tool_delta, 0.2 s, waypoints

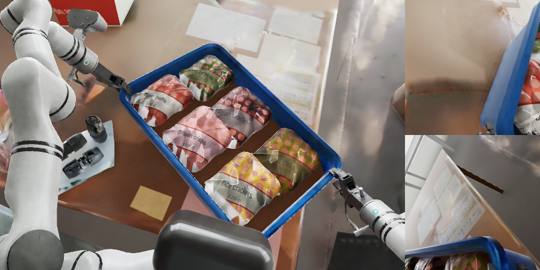R 355 782 289, -15 65 75, 43 72 -54, 35. L -191 781 543, 42 90 12, 82 -32 -48, 33. Camera 952, 3 89 46, 100 -3 0

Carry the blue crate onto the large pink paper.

R497499511501499500495 L497503516499500500492
